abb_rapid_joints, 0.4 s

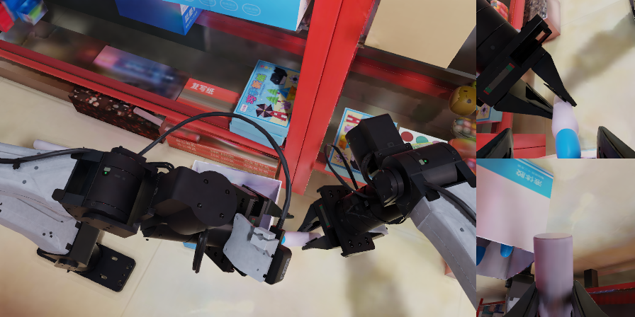R joints 40 85 80 -79 -34 91, 145 -76 201, -29 48 -83, -78 -63 -9, 22. L joints -78 70 68 -35 -13 30, 107 -32 273, 37 -72 -58, -85 -2 -52, 58. Camera -78 -51 811, 45 19 -87, 39 -92 0
T_ROB_R: MoveAbsJ [39.9,84.7,79.6,-78.8,-33.7,91.4], vmax, fine, tool0;
T_ROB_R: g_MoveTo 22.2;
T_ROB_L: MoveAbsJ [-78.4,69.7,68.4,-35.4,-12.6,30.3], vmax, fine, tool0;
T_ROB_L: g_MoveTo 57.7;

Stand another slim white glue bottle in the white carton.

T_ROB_R: g_MoveTo 0.1;
T_ROB_L: MoveAbsJ [-78.3,71.2,67.2,-34.6,-12.1,30.6], vmax, fine, tool0;
T_ROB_L: g_MoveTo 58.2;
